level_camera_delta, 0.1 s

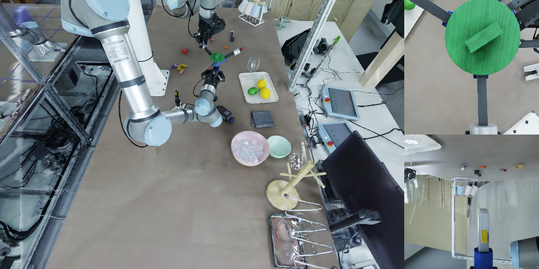R 78 740 981, 26 -2 97, -97 0 26, 20. L 5 651 1067, -10 99 13, -73 1 -68, 29. Camera 1009, 0 82 58, 100 0 0

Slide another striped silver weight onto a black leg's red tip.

R500500500500500500480 L500500500500500500471
